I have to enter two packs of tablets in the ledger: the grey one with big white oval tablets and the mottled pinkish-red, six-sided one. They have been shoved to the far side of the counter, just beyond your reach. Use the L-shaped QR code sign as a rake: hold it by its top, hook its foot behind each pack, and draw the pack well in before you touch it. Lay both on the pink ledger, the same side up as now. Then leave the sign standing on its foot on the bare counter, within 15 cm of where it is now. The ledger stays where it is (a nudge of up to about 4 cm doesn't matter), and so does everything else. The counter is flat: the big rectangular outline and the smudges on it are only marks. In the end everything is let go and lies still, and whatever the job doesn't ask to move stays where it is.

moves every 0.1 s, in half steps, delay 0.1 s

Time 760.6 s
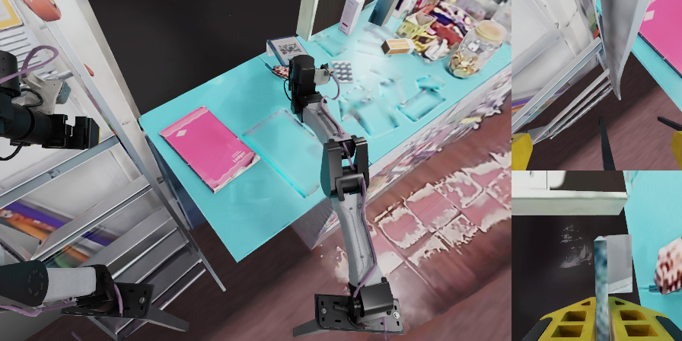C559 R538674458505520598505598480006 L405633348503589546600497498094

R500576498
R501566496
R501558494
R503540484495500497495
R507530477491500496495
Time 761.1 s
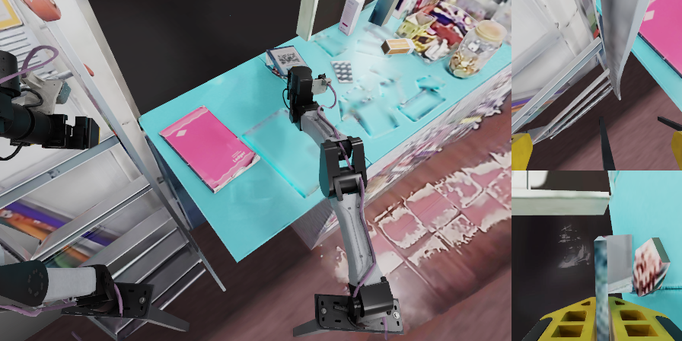C559 R538683458505520598505598480006 L405633348503589546600497498094

R513524456487500493495
R517516436479502492495
R519514416477504491495
R519516406479508492495
R514520419483508493495
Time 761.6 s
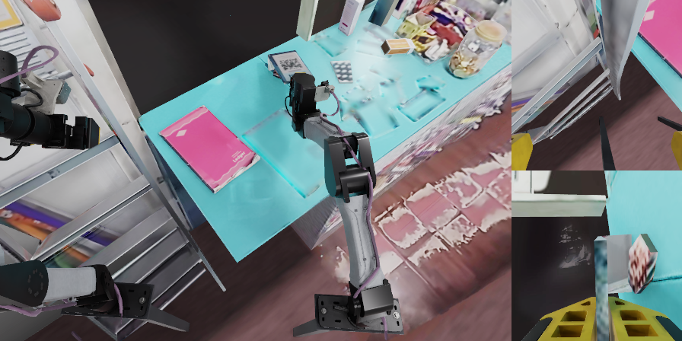C559 R540683449506521598505598479006 L405633348503589546600497498094

R514520417485510495495
R510522410485512495495
R508522408485512495495
R507520404483512495495
R507518402483512495495
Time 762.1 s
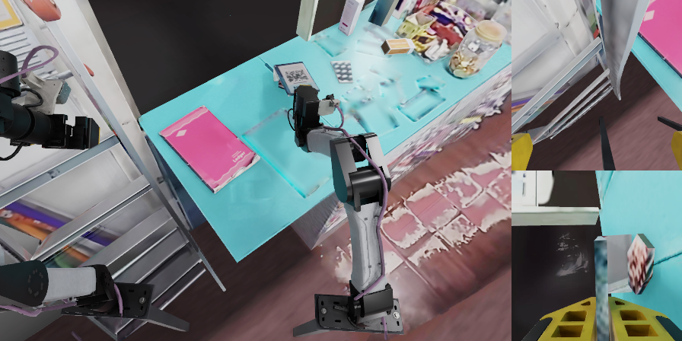C559 R543682434511522597504597477006 L405633348503589546600497498094

R509518404483512495495
R509516402483514495495
R510516398483514495495
R511514404483514495495
R510514400481514494495
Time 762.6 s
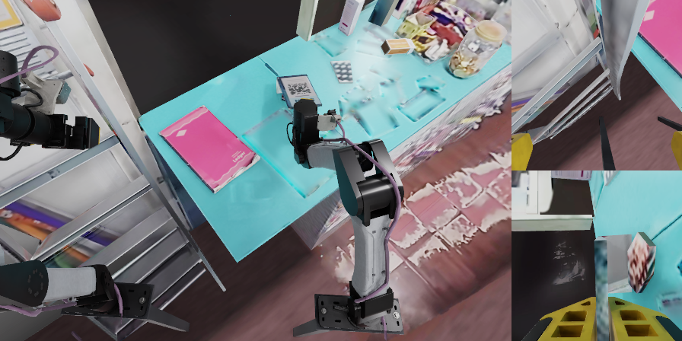C559 R543681418517525595504597474006 L405633348503589546600497498094

R510512398481514494495
R512512400481514494495
R510512398481514494495
R511512394483516495495
R512514400483514495495
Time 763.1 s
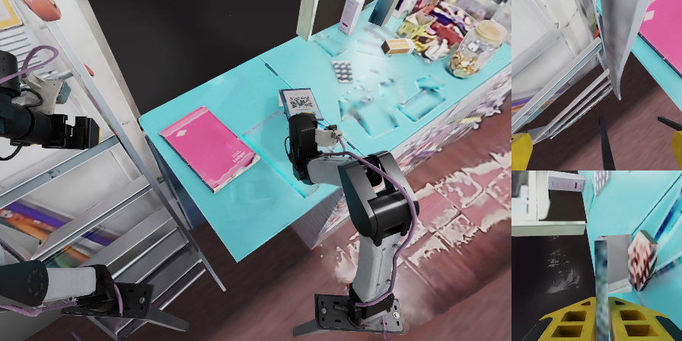C559 R542679403522529593503595470006 L405633348503589546600497498094

R513514396483516495495
R515512395485516495495
R517514416485514495495
R519514426487514493495
R519514434489514494495
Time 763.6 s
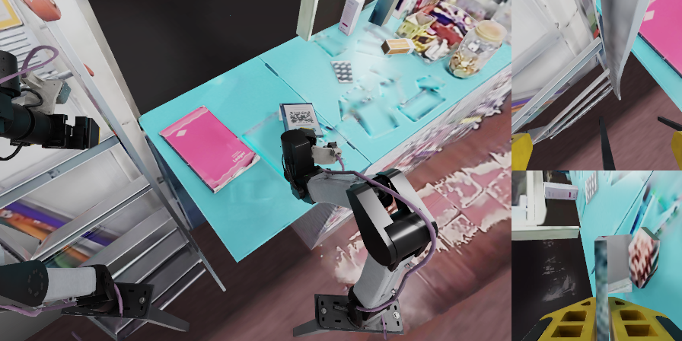C559 R540678388526532591501594466006 L405633348503589546600497498094

R521492445489512494495
R520468459489510494495
R520432484491508494495
R518400504493508495495
R529394530497506493495
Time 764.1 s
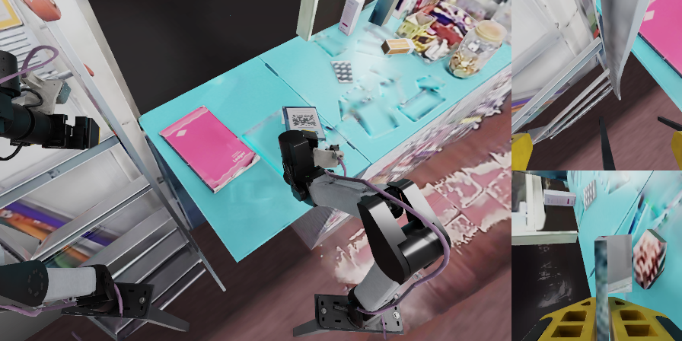C559 R541672384529534589500593464006 L405633348503589546600497498094

R544410544499506494495
R562454549496504491495
R559486553492500488495
R549504559492496488495
R528516544492494490495
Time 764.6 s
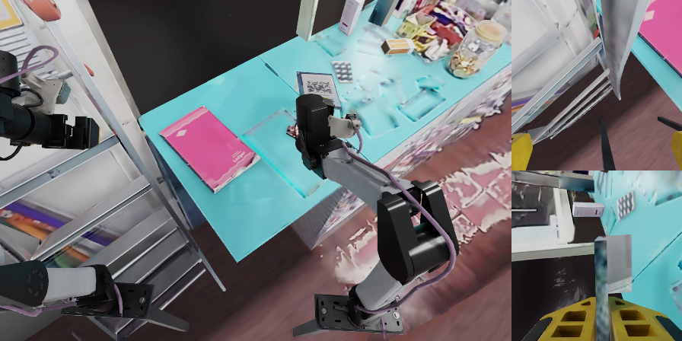C559 R550654396534528590497596471006 L405633348503589546600497498094

R525508548495492493495
R528494555501492494495
R537484571507494497495
R532486555505496497495
R530490555505494497495
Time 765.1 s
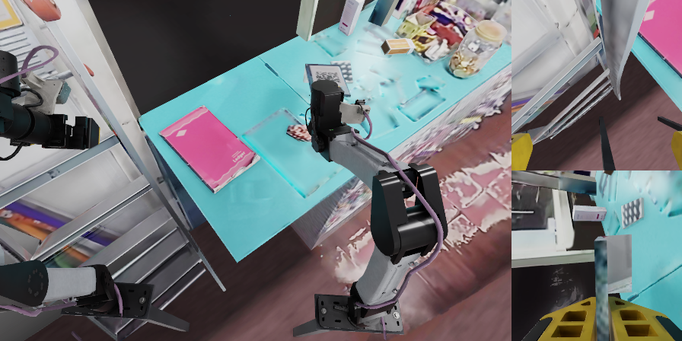C559 R558655408533528590499596471006 L405633348503589546600497498094

R527490558505494495495
R535486570507494495495
R530490555505496497495
R532492553505496497495
R529492559505494497495
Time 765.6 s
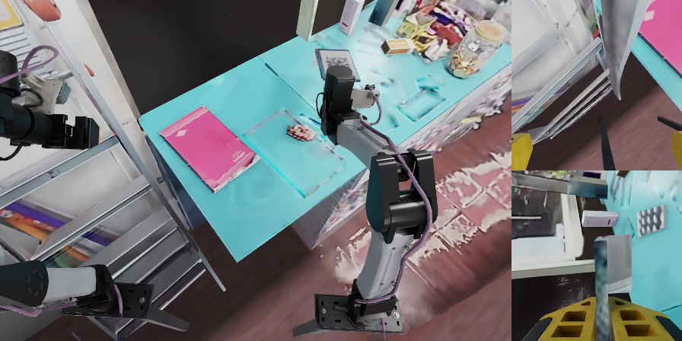C559 R565653421533524591499597475006 L405633348503589546600497498094

R535494572507494497495
R527498550503496496495
R527506550
R526508556501494496495
R528510563501494496495
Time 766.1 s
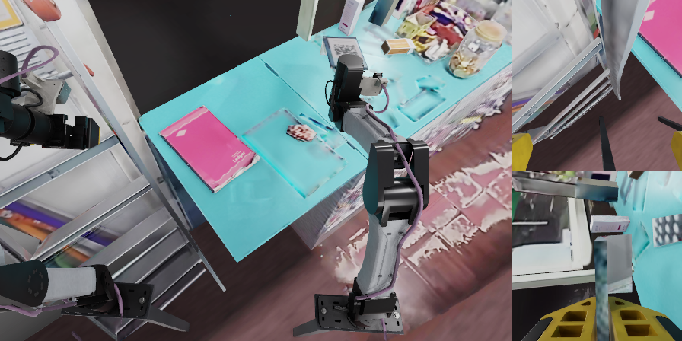C559 R572652433533519593499598480006 L405633348503589546600497498094

R538526565496496497495
R542532567495496497495
R531532559495496497495
R527540556493496496495
R527546556493496496495
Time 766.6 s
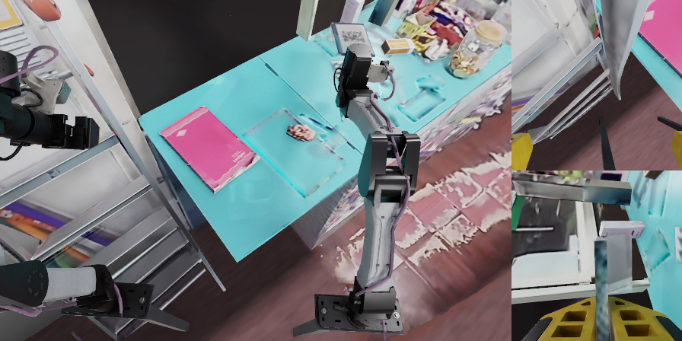C559 R580653447533514593499599485006 L405633348503589546600497498094

R518540542491496496495
R518548534490496498495
R516550530488496498495
R514542531493496496495
R513544525491496496495
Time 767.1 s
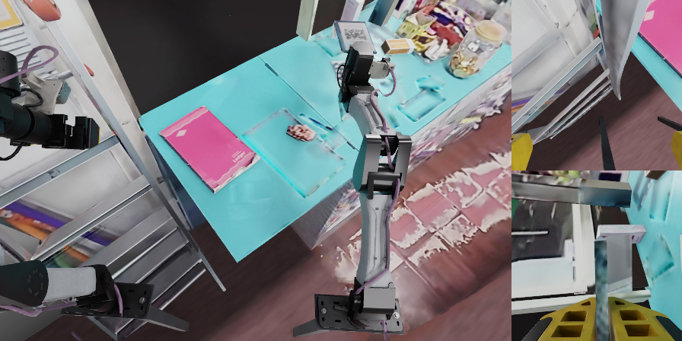C559 R585658456532513594499599487006 L405633348503589546600497498094

R511546518488496498495
R507542514490498498495
R506536511490498498495
R504534509490498498495
R505530507490498498495
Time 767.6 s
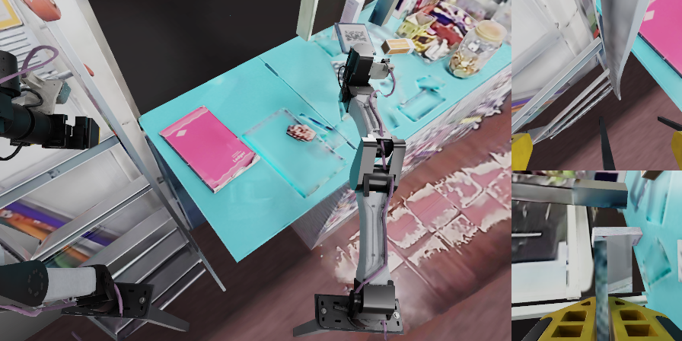C559 R587663460532514594499599486006 L405633348503589546600497498094

R505532505492498498495
R507534507492498498495
R505534507492498498495
R505528505492498498495
R502526500490498498495
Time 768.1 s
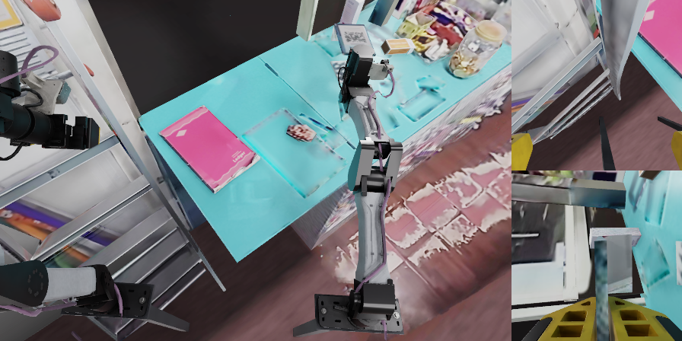C559 R587665462532514594499599486006 L405633348503589546600497498094

R502518498492498498495
R502516498493498496495
R502516498493498496495
R502514498493498496495
R502516498492498498495
R500516498492498498495
R502516498492498498495
R502514498494498499495
R500514498494498499495
R500514498494498499495
R502516498492500498495
R502514498494500499495
R502514498494500499495
R502514498494500499495
R502514498495500497495
R502514498494500499495
R500514498494500499495
R500514498494500499495
R502514498494500499495
R502514498495500497495
R500514498495500497495
R502514498494500499495
R502514498494500499495
R502522498492500498495
R502530498492500498495
R504550499488500498495
R506572499486500497495
R506592499484500497495
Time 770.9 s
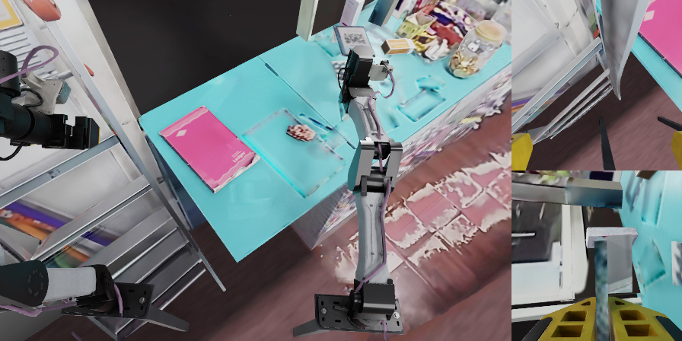C559 R588666462531515594499599485006 L405633348503589546600497498094

R506610499482500496495
R506610499484500497495
R506598499489500496495
R505582497493500496495
R505568497
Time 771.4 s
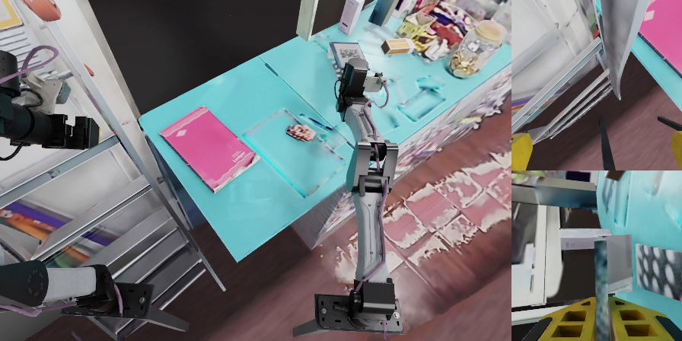C559 R588681462531521593499598478006 L405633348503589546600497498094

R505552495
R504554493493500496495
R504548480489500496495
R504542468484500497495
R505534446478500498495
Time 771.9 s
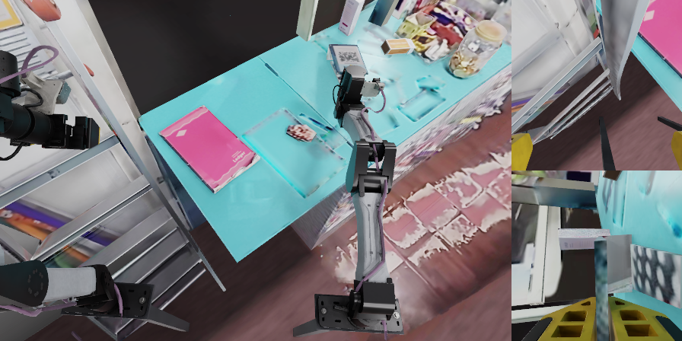C559 R588685461531516594500599483006 L405633348503589546600497498094

R506524428472500496495
R507524412470500496495
R507526404472500496495
R507528416474500497495
R505528413476500497495
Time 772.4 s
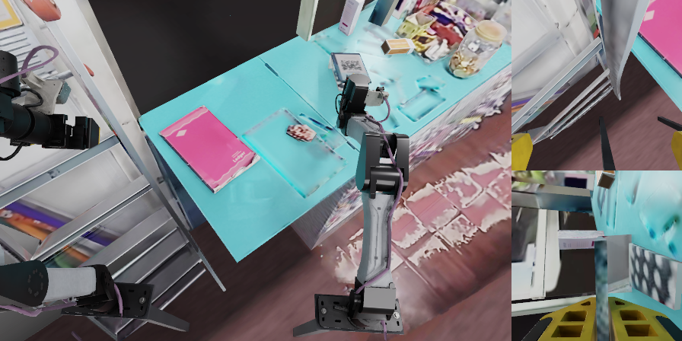C559 R588683448532520593500598479006 L405633348503589546600497498094

R506530409476498497495
R504530409476498497495
R505528405476498497495
R504528401476498497495
R503528405476498497495
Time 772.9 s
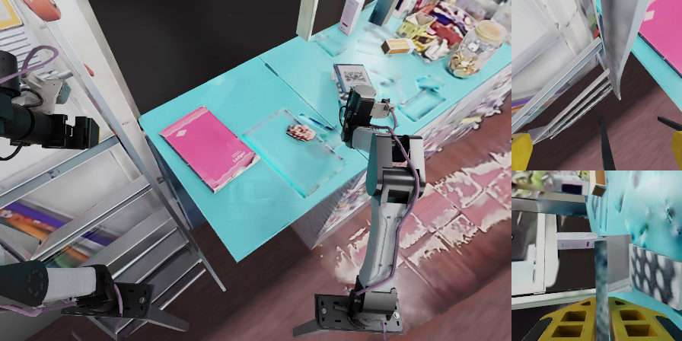C559 R589682434532523592500597476006 L405633348503589546600497498094

R503526403474498497495
R502526400476498497495
R503526403476498497495
R502526400476498497495
R502526398476498497495
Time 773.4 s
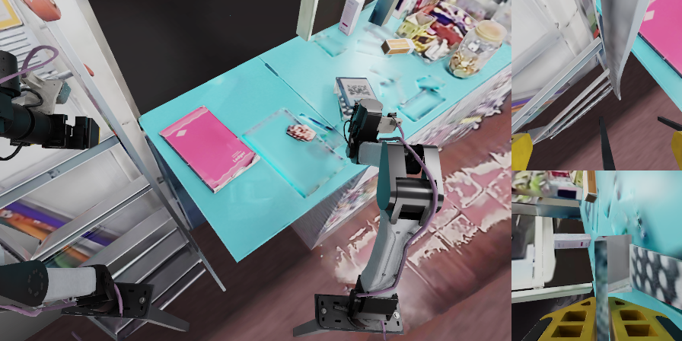C559 R589680418532527591500596471006 L405633348503589546600497498094

R501526402476498497495
R502526400476498497495
R500526396476498497495
R501526404478498498495
R501528404478498498495
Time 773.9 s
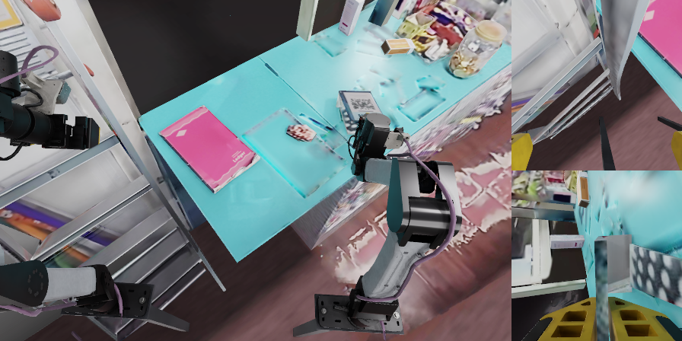C559 R590678402532531590500595468006 L405633348503589546600497498094

R500528406480498496495
R499524412482498496495
R498520426482498496495
R498492457484498497495
R498464477484498499495
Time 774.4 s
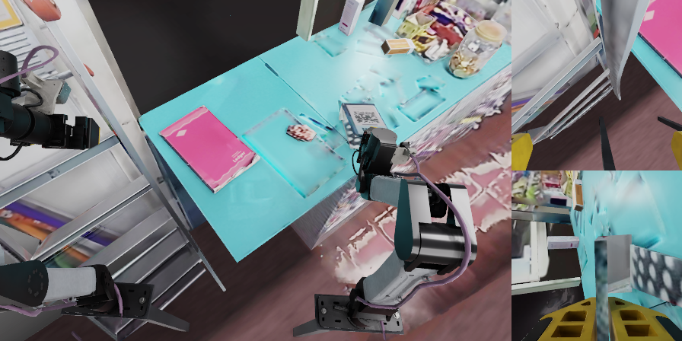C559 R590677389532533589500594465006 L405633348503589546600497498094

R499432494486498497495
R498402508490498498495
R497410505492498498495
R496438497492498498495
R497484485488498500495
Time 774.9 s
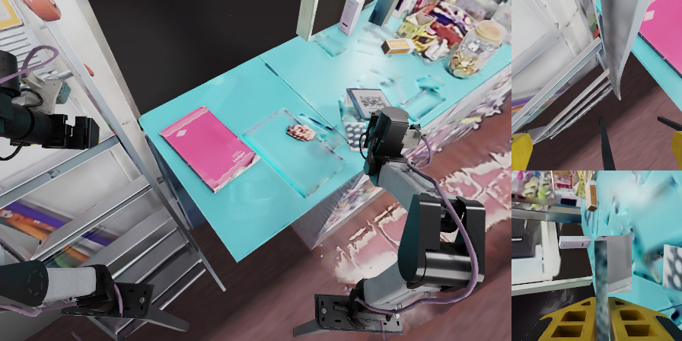C559 R590661393532533589500594465006 L405633348503589546600497498094

R496510481486498499495
R496510481488498500495
R497500485492498498495
R496494487
R496490489
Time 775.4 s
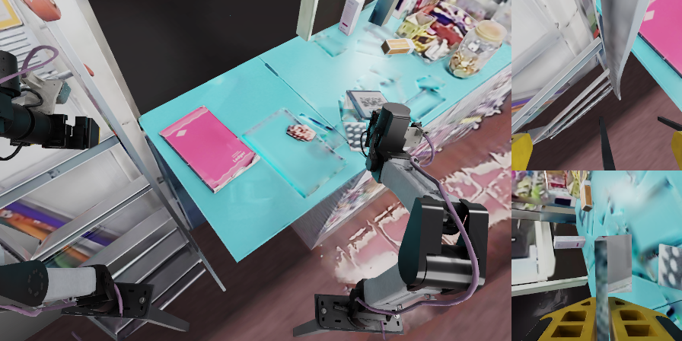C559 R590662392532538587500592460006 L405633348503589546600497498094

R496488489
R496486491
R496486491
R496486491
R496486491
R496486491
R496486491
R498486491
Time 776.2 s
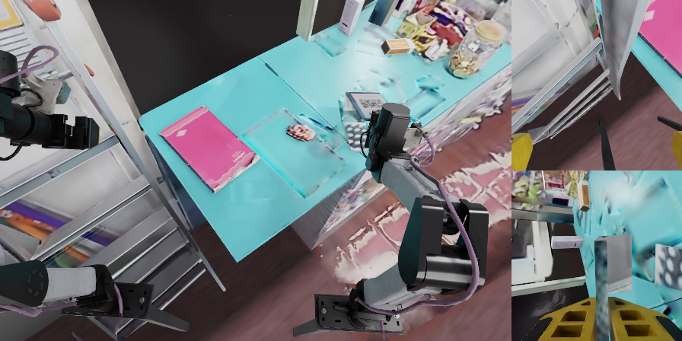C559 R590662391532539586500591459006 L405633348503589546600497498094

R497486493
R498490498
hold
hold
hold
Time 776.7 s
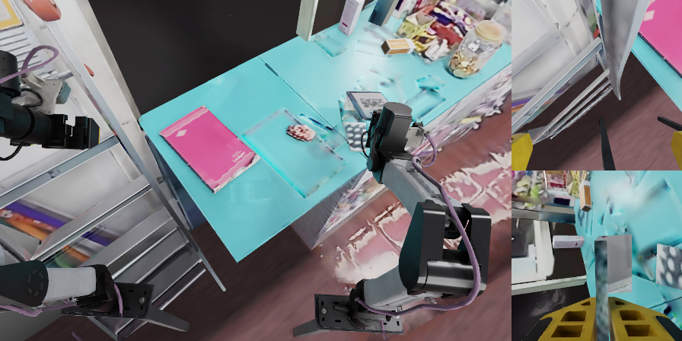C559 R590660390532539586501591459006 L405633348503589546600497498094

hold
R496492497498494498495
R497486495497490493495
R494472491494480489495
R492460488489474482495
R491452486486466477495
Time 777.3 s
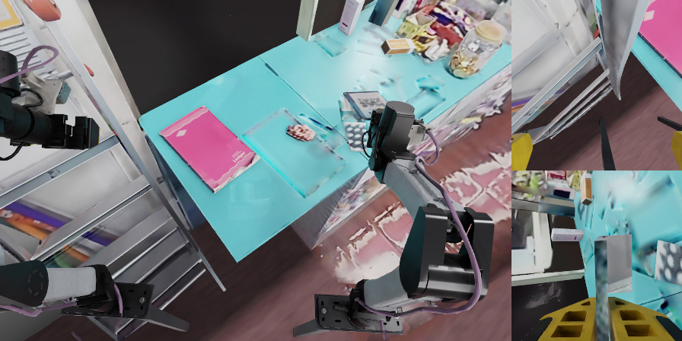C559 R589658390528539588506590457006 L405633348503589546600497498094

R485452485483460474495
R479462482479458471495
R475470481475456471495
R469480480473454470495
R468486477471454470495
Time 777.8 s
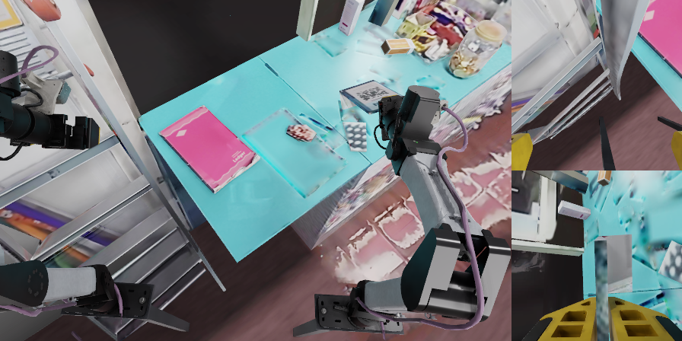C559 R587645388514542590531584456006 L405633348503589546600497498094

R462498474471454470495
R459506469473454470495
R456514467473454472495
R454516466473454472495
R449514467475454473495
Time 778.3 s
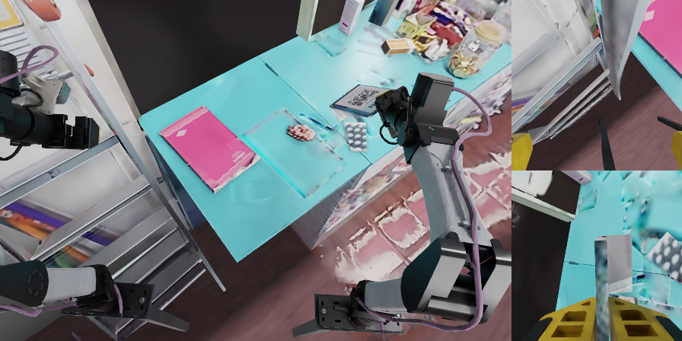C559 R581640385499552585557570458006 L405633348503589546600497498094

R445514469475454471495
R439520469475454471495
R437524469473454472495
R441530470471454472495
R441536470469456471495
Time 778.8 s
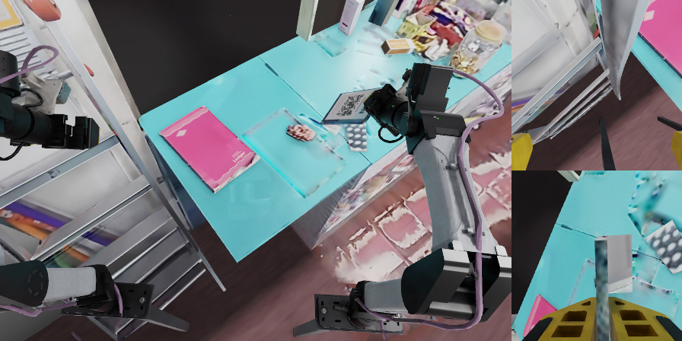C559 R571636380487561578579554471006 L405633348503589546600497498094

R438546471467456471495
R437554469467456471495
R439556467465458471495
R444554466467458469495
R444556466467460469495
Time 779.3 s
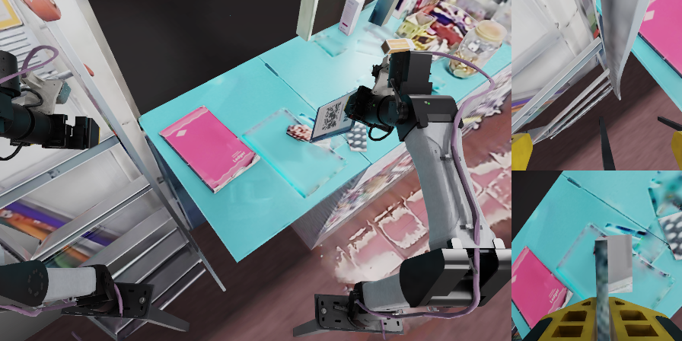C559 R559636375479571567592538489006 L405633348503589546600497498094

R446562465468460467495
R446570465466460467495
R446572465466460467495
R446574463466462467495
R447574461468462465495
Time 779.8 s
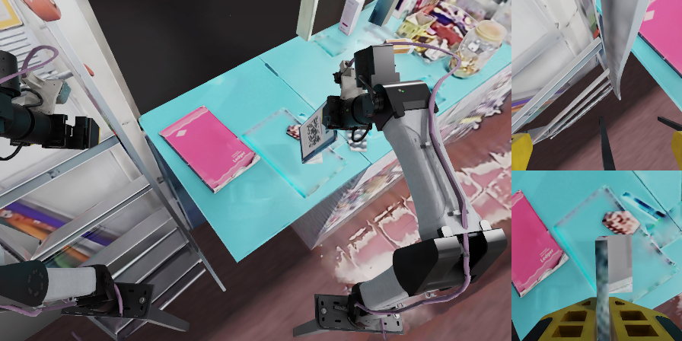C559 R546640370476582553597521512006 L405633348503589546600497498094

R451572460470464467495
R461570462472468468495
R472564468475476473495
R481560472478484477495
R489556475479488482495
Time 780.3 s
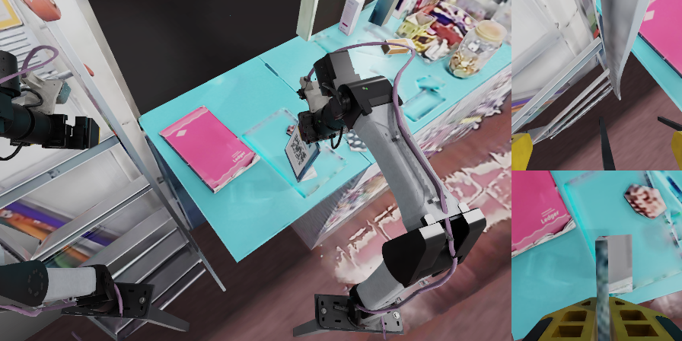C559 R533647364480590538593506535006 L405633348503589546600497498094

R492554478481492484495
R496556479480494486495
R496558479480496486495
R500560480480498488495
R500564480480500488495
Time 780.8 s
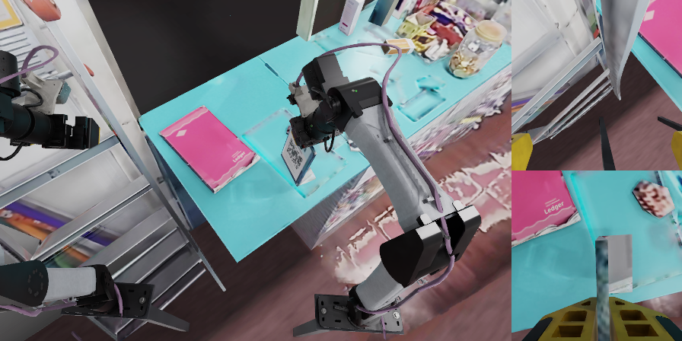C559 R530648362481591536591503541006 L405633348503589546600497498094

R502564480482500488495
R502560480484500491495
R501550486485502493495
R502540488487502493495
R504532491489502494495
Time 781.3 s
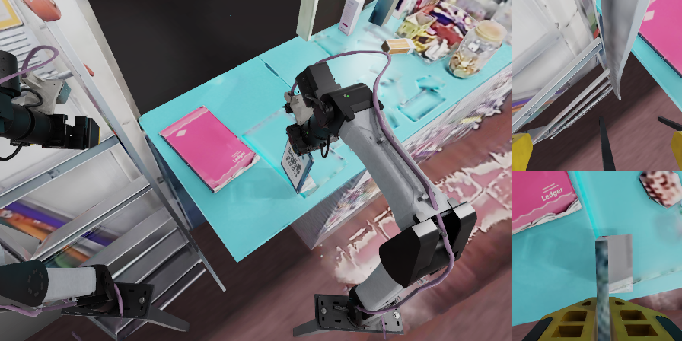C559 R530653360483593532591502542006 L405633348503589546600497498094

R504532491489502494495
R504534491489502494495
R504532491489502494495
R504532491489502494495
R504534491489502494495
R504534491489502494495
R504534491489502494495
R506534491489502494495
R506534489489502494495
R504530491489502494495
R504528493491502496495
R504526493491502496495
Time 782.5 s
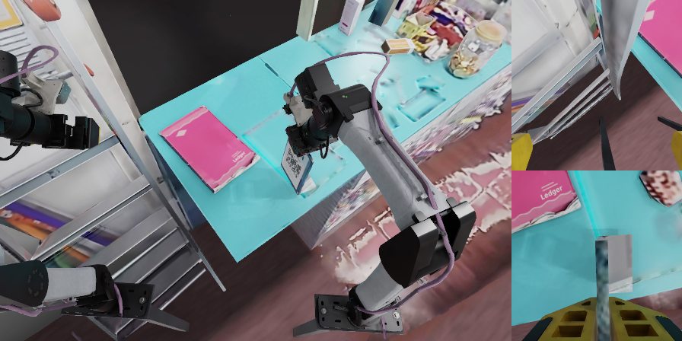C559 R530654360484593532591502542006 L405633348503589546600497498094

R504526493491502496495
R504526493491502496495
R504526493491502496495
R504526493491504496495
R504524493491502496495
R503520495493502496495
R503516496493502496495
R503518496493502496495
R503516496493502496495
R503516496495502497495
R503516496495502497495
R503522496493502496495
R503526496493502496495
R500532498491504496495
R500528498493504496495
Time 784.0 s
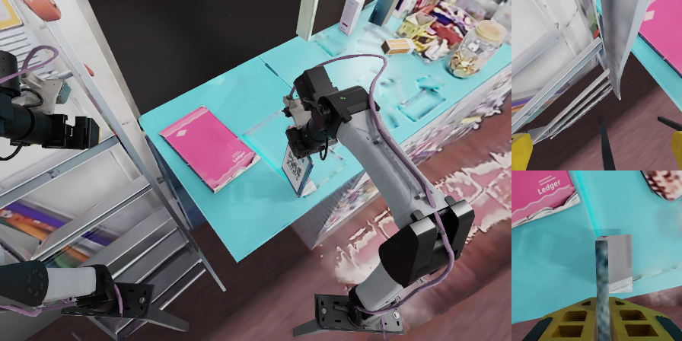C559 R530656359485594530591501542006 L405633348503589546600497498094

R500528502493504496495
R500530500493504496495
R500534502493504496495
R500530500493504496495
R500530500495502497495
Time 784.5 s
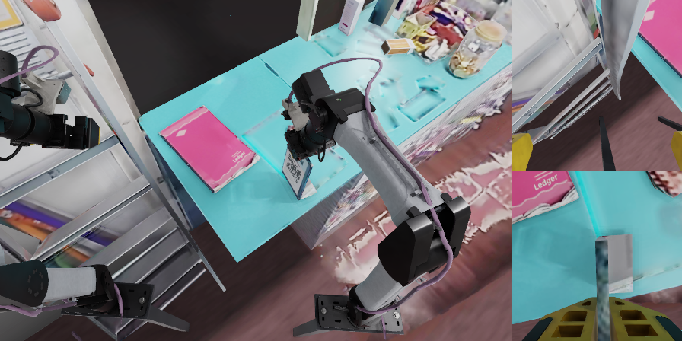C559 R530659359486595528591501541006 L405633348503589546600497498094

R502530500495502497495
R502530500495502497495
R502528500
R500530502
R502530500
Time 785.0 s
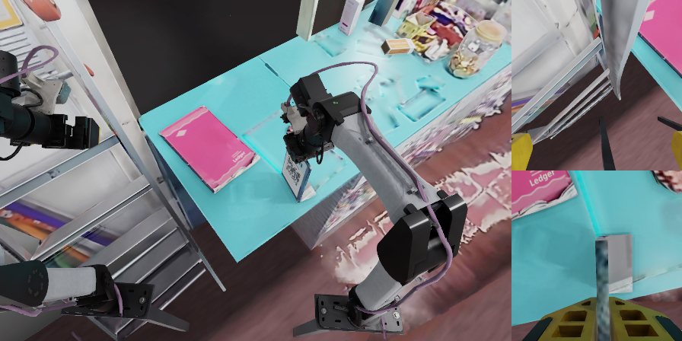C559 R530662359487595527591501541006 L405633348503589546600497498094

R502532498
R500500500500500500495
hold
hold
hold
R500500500500500500540
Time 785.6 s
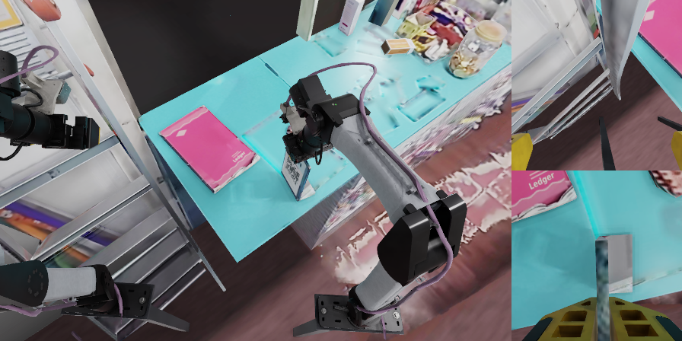C559 R530662360486595529591501541006 L405633348503589546600497498094

R500502500500500500540
R500502500500500500538
R500502498498500500513
R503502496498500500506
R503502496
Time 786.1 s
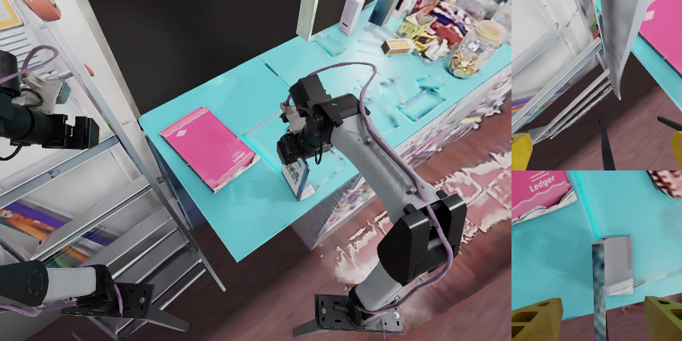C559 R529662360486595530591501541056 L405633348503589546600497498094

R503502496
R501502496
R501490496
R501478496
R502450500
R504430501
R512440521494494499506
R523462537489488496506
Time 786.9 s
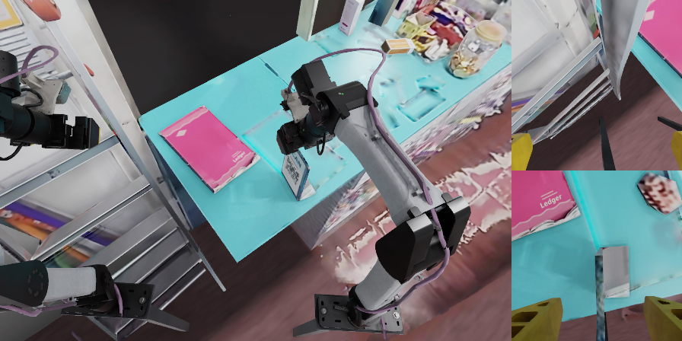C559 R528651363484592535591500541058 L405633348503589546600497498094

R525496525485490493500
R528518534483486495509
R525526538485480495509
R524520562490476500500
R522520543490482498500
